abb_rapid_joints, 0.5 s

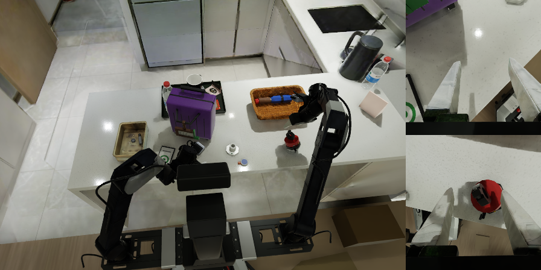R joints -20 132 -116 61 15 -28, 435 -437 141, 24 18 -95, 19 -97 -14, 54. L joints -48 123 -47 -34 8 2, 328 6 89, 56 -47 -68, -68 -73 -7, 56. Camera -155 9 1018, 55 -3 -83, -9 -100 -2
T_ROB_R: MoveAbsJ [-19.6,132.3,-116.3,61.2,14.6,-28.3], vmax, fine, tool0;
T_ROB_R: g_MoveTo 54.1;
T_ROB_L: MoveAbsJ [-48.0,122.9,-47.2,-34.5,7.7,1.9], vmax, fine, tool0;
T_ROB_L: g_MoveTo 55.9;

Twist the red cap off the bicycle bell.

T_ROB_R: MoveAbsJ [-16.8,135.9,-124.9,71.9,3.9,-55.6], vmax, fine, tool0;
T_ROB_R: g_MoveTo 54.4;
T_ROB_L: g_MoveTo 56.5;
